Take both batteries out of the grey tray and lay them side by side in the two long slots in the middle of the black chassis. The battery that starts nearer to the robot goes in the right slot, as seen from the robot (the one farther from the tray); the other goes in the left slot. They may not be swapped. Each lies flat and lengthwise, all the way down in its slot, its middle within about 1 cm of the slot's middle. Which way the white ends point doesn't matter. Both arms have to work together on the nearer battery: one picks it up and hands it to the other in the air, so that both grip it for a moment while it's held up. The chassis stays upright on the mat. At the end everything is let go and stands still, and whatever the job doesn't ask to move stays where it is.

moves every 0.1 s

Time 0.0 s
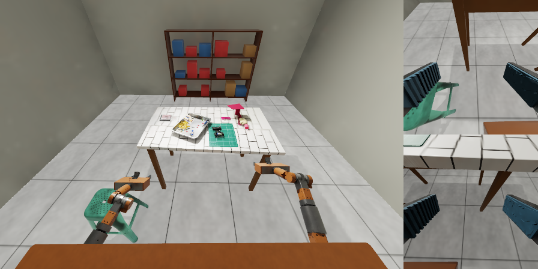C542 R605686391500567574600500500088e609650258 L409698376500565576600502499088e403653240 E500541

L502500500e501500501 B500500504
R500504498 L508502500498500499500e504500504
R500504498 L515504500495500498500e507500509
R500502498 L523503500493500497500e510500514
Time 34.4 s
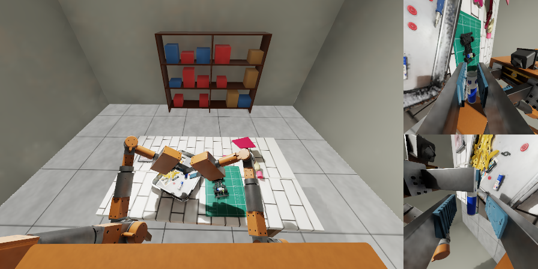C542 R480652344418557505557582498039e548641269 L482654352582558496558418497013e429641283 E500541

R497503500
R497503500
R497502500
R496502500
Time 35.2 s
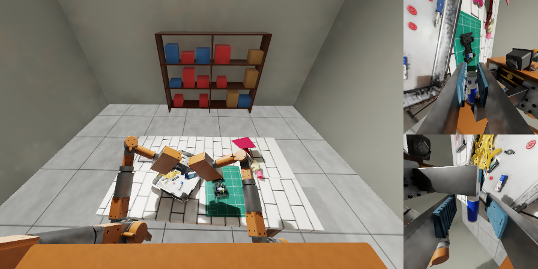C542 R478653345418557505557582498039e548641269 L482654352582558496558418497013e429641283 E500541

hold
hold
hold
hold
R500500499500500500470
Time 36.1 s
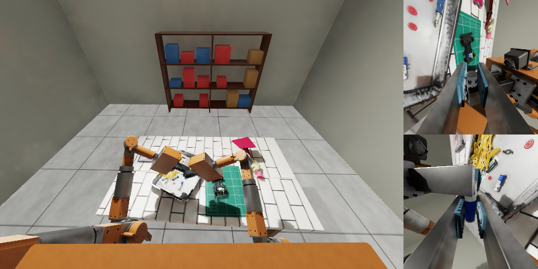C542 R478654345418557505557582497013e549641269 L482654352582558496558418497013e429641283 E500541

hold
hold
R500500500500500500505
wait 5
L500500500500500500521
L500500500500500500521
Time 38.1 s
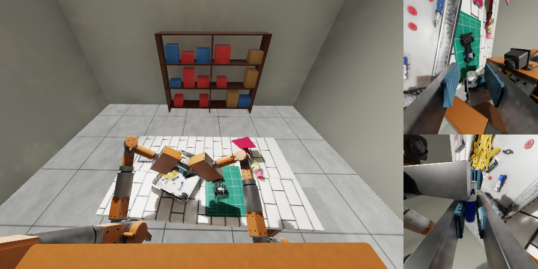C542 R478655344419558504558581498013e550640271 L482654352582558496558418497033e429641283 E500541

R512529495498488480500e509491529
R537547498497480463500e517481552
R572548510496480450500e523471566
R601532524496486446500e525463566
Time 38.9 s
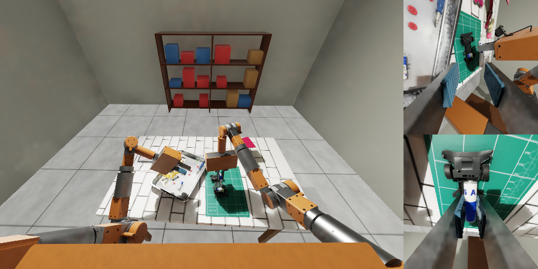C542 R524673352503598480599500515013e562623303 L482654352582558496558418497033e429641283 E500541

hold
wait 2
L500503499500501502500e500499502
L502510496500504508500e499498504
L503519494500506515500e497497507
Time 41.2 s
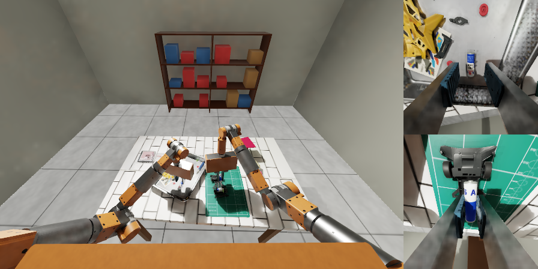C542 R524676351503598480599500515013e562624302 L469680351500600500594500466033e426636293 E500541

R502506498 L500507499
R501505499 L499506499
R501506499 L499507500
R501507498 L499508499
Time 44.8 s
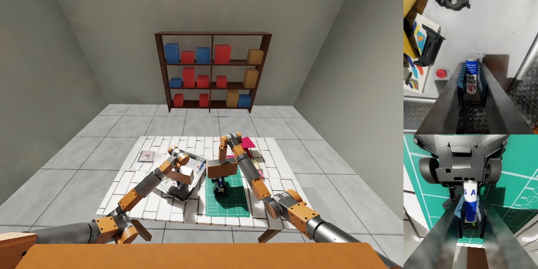C542 R525685351501599486599501516013e565631297 L469690351500600500594500467013e424638290 E500541

R500503500508500501500
R500502501508500501500
R500503500507500501500
R501504500507500501500
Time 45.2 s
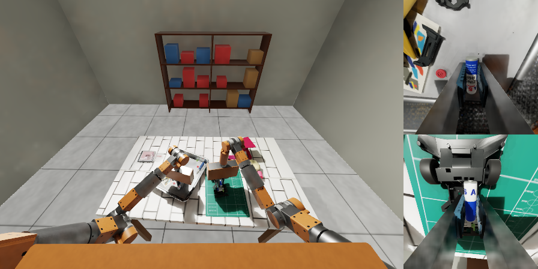C542 R525686351500600496599501516013e567635292 L469690351500600500594500467013e424638290 E500541

R500502499504500501500
hold
hold
hold
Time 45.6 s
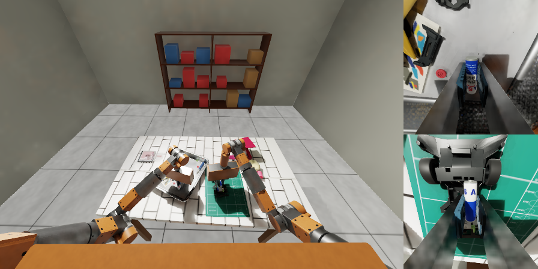C542 R525687351499600500599501516013e568637290 L469690351500600500594500467013e424638290 E500541

R500500500500500500514
R500500500500500500510
hold
hold
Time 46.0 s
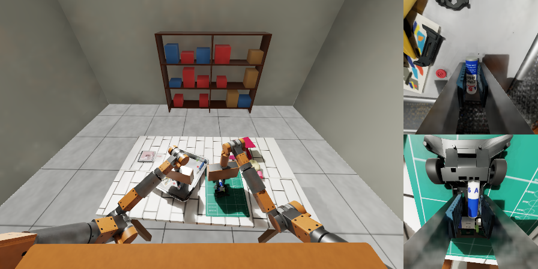C542 R525687351499600500599501516024e568637290 L469690351500600500594500467013e424638290 E500541

hold
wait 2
R499494500 L500494500
R499489500 L501488500
R499490501 L501490500
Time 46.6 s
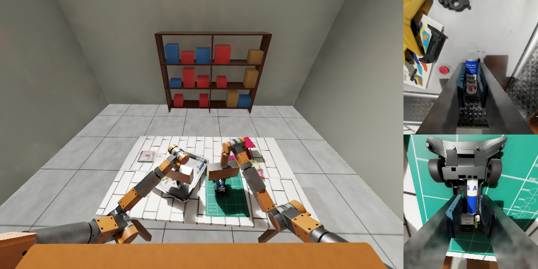C542 R526685351500600499599500516024e568637290 L469688350499600500594501466013e424638291 E500541

R499494501 L501491500
R499495500 L501491500
R500495500 L501490501
R500496500 L500491500
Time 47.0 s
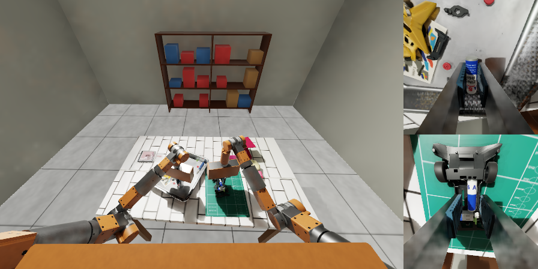C542 R526682351500600500599500516024e567636291 L469684350499600500594501466013e425637292 E500541

R499497500 L500492500
R500497500 L500493500
R500497500 L501494500
R500497500 L501495500
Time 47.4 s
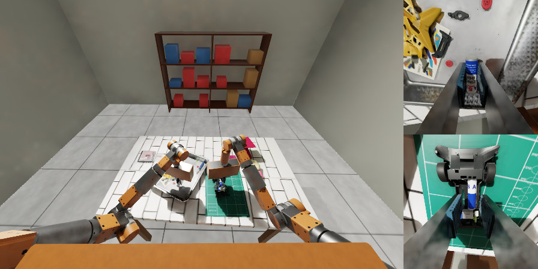C542 R526681351500600500599500516024e567636291 L469681350499600500594501466013e426636293 E500541

R500498500 L500495500
R499498500 L500495501
R499498500 L500496501
R500498500 L501496500
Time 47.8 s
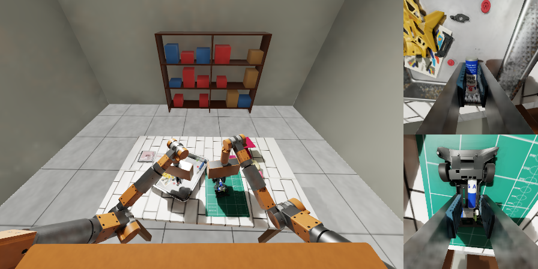C542 R526680351500600500599500516024e567636292 L469679350499600500594501466013e426636293 E500541

R500498500 L500496500
L500496500
R500498501 L500496500
R500498500 L500496500
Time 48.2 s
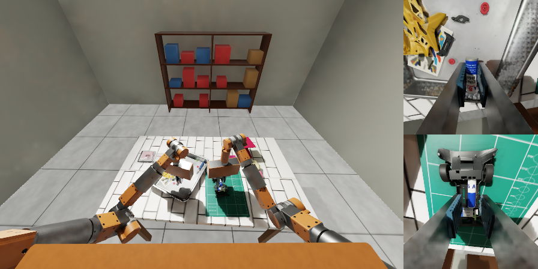C542 R526680351500600500599500516024e567635292 L469678350499600500594501466013e426635294 E500541

R500498500 L501496500
L500496500
R500498500 L500496500
R500498500 L500496500
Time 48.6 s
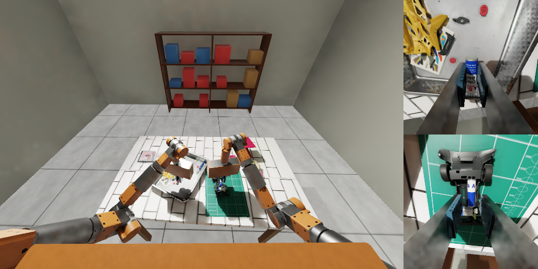C542 R526679351500600500599500516024e567635292 L469676350499600500594501466013e426635294 E500541

L501498500
hold
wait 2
R509495499499501502500e507501501
R533481498497503507500e526505501
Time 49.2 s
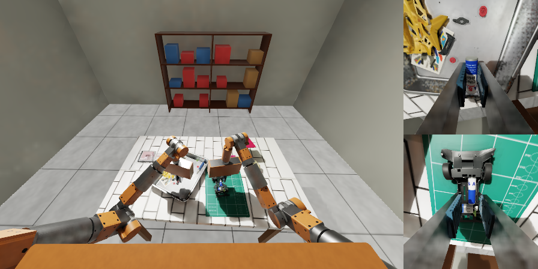C542 R528676350496600498599504515024e570636292 L469676350499600500594501466013e427635294 E500541

R562465496498504512500e547508500
R581456493501504514500e559509497
R579458489503503511500e556506495
R555472491503502505500e538503496
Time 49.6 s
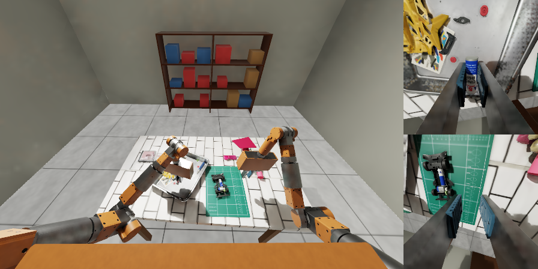C542 R558660347480598500597520510024e590638292 L469676350499600500594501466013e427635294 E500541

R523489496e516501498
R505498499
hold
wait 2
L504500501501499499500e501500500
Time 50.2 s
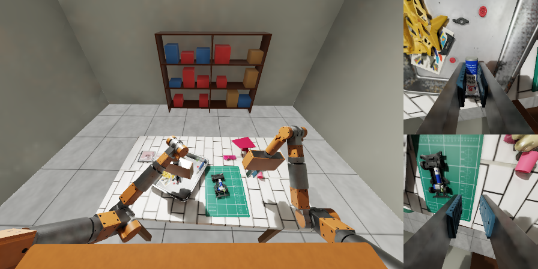C542 R561658346479598500597521510024e593638291 L469676351500600500594500467013e427635294 E500541

L516500503502496498500e505498501
L531500504502492497500e511494504
L545499505503489495500e517491505
L554498505504487494500e520489505
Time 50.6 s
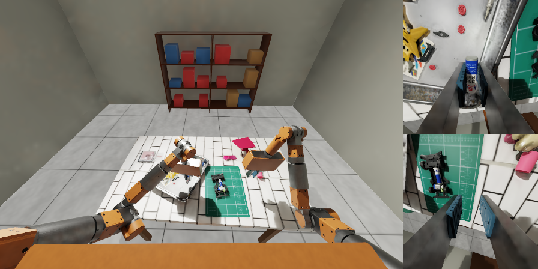C542 R561658346479598500597521510024e593638291 L481676352504600504597497478013e431633295 E500541

L560498503503486493500e522487506
L562496501502485492500e523486506
L559495500502485492500e523486505
L554495499502487493500e521487504
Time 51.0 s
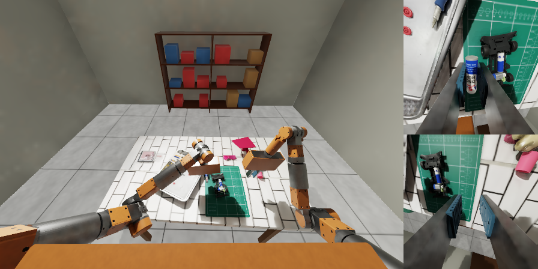C542 R561658346479598500597521510024e593638291 L507674354514598510599485500013e440628298 E500541

L546495497501489494500e518488503
L535495497501491495500e514491502
L521497498500495497500e508494501
L508499499e503497501
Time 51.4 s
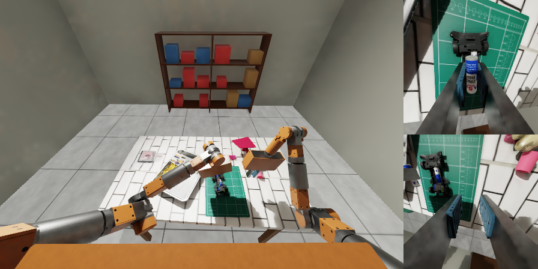C542 R561658346479598500597521510024e593638291 L522673353520597513597478513013e446624298 E500541

hold
hold
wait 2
L500504501502500500500
L500508502504500501500
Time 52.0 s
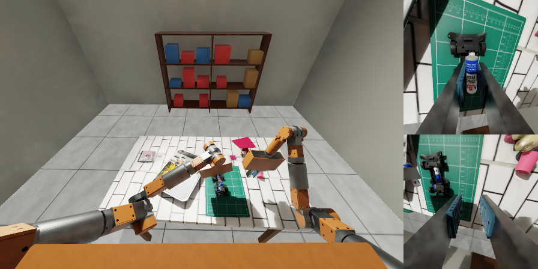C542 R561658346479598500597521510024e593638291 L523673353520597514597478513013e446624299 E500541

L500509501504500501500
L500507501504500500500
L500505501
L500506501502500501500e504506491
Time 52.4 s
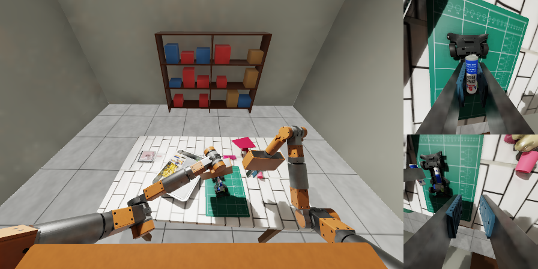C542 R561658346479598500597521510024e593638291 L522676354519596520597478512013e445626297 E500541

L501506501e506506490
L502506498501500500500
L500504499
L500504500502500500500
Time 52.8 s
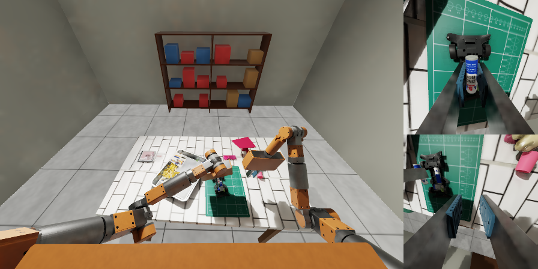C542 R561658346479598500597521510024e593638291 L523678354519596521597478512013e446628294 E500541

L501504500
L500505500
L500503501e504504493
L500502500e505504492
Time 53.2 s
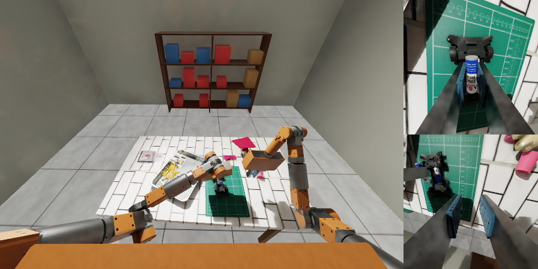C542 R561658346479598500597521510024e593638291 L523680354519596523597478511013e446629293 E500541

L501503498
L500504499
L500504500
L500504500
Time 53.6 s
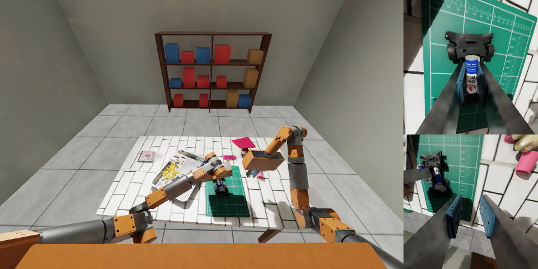C542 R561658346479598500597521510024e593638291 L523681354519596523597478511013e447629291 E500541

L500504500
L500504500
L499502500
L500501500
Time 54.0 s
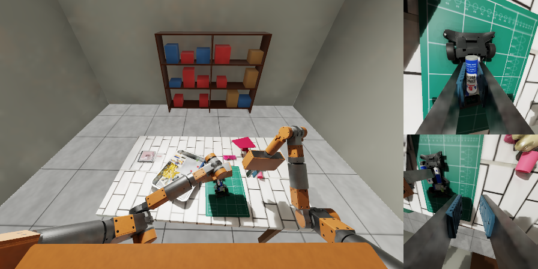C542 R561658346479598500597521510024e593638291 L523682354519596523597478511013e447630291 E500541

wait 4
L499501500501501500500
L499502500
L499503500
L500503500
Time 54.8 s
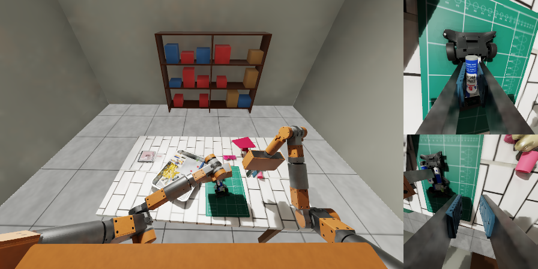C542 R561658346479598500597521510024e593638291 L523683354519595523597478511013e447630291 E500541

L500504500
L500504501
L500503501
L501502499498500500500e505500497
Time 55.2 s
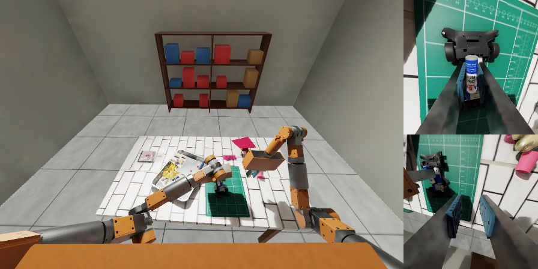C542 R561658346479598500597521510024e593638291 L523684354519596523597478511013e447630291 E500541

L501501497496500500500e506498498
L502500497494500499500
L501501499493501499500
L500501500493500499500
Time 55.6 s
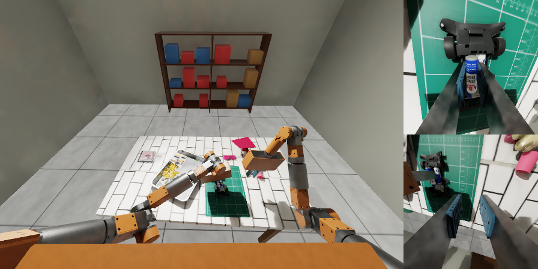C542 R561658346479598500597521510024e593638291 L523686353520597514597478512013e449628292 E500541

L500501500493500498500
L501501500493500498500e497488515
L500501501493500499500e497486517
L499499502497500500500
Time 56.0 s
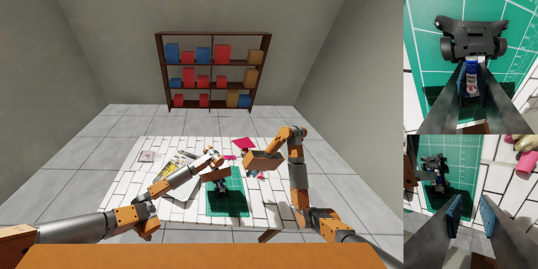C542 R561658346479598500597521510024e593638291 L524686352522597504596478514013e449624297 E500541

hold
hold
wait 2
L500501501
L501502501
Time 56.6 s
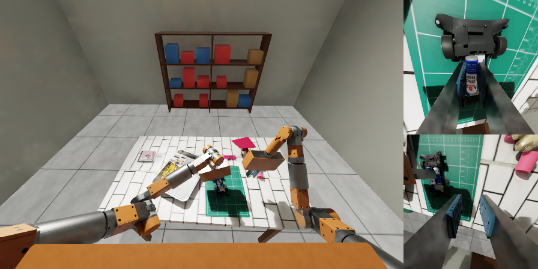C542 R561658346479598500597521510024e593638291 L523686353522597504596478515013e449623297 E500541

L501501500500500500514
L500500500500500500509
Le497498504
hold
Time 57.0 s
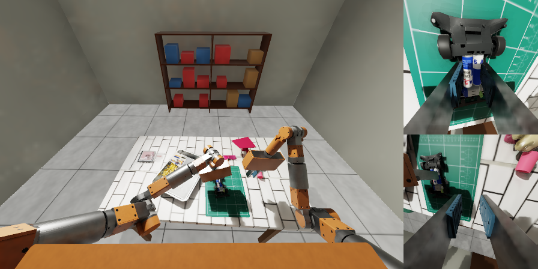C542 R561658346479598500597521510024e593638291 L524686352522597504596477514022e448623298 E500541

hold
hold
hold
L500494500
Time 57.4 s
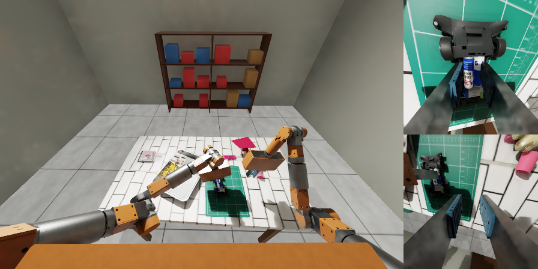C542 R561658346479598500597521510024e593638291 L523686353522598504596478514022e448623298 E500541

L500488500
L500492500
L500491500
L500488500
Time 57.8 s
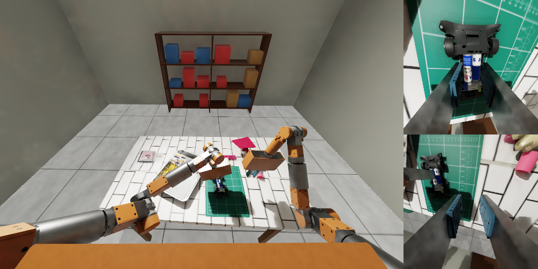C542 R561658346479598500597521510024e593638291 L523682353522598504597478514022e448622299 E500541

L501486501e496493509
L501490500e495494509
L499495501
hold
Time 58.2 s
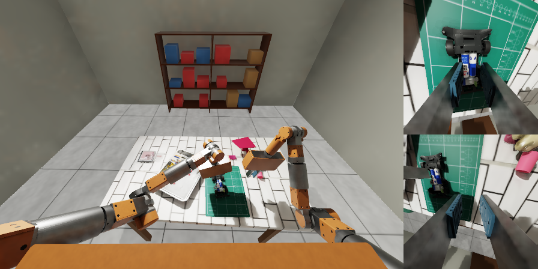C542 R561658346479598500597521510024e593638291 L523678353522597504596478514022e446620301 E500541

hold
hold
L495492501e495499503
L481472501e484500509
L469459501e476500512
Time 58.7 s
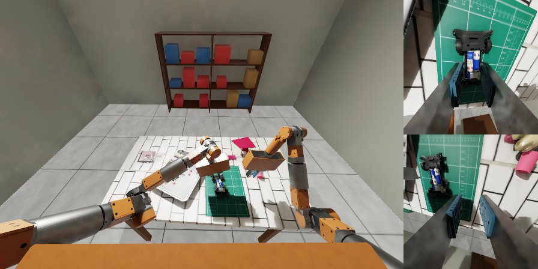C542 R561658346479598500597521510024e593638291 L520673352522598503597478514022e444621302 E500541

L473466501e480500509
L488485501e490500504
L498497501
hold
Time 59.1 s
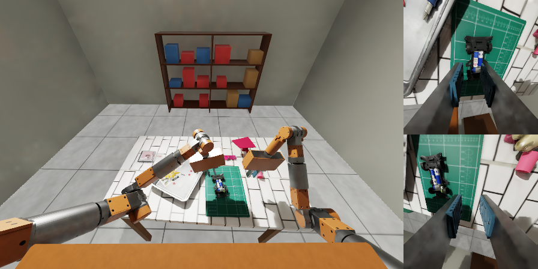C542 R561658346479598500597521510024e593638291 L513664353522597504596478514022e439620305 E500541

hold
hold
hold
hold
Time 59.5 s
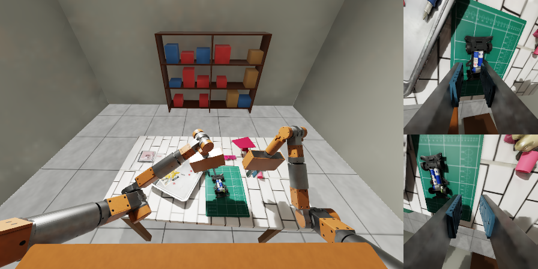C542 R561658346479598500597521510024e593638291 L513664353522597504596478514022e439620305 E500541

hold
hold
hold
hold
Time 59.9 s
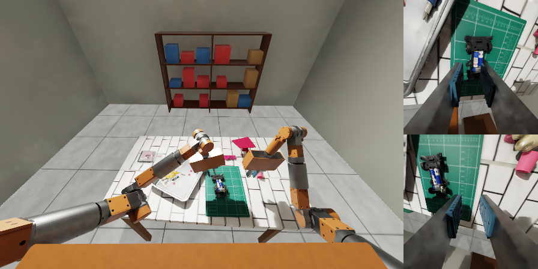C542 R561658346479598500597521510024e593638291 L513664353522597504596478514022e439620305 E500541

hold
hold
hold
hold
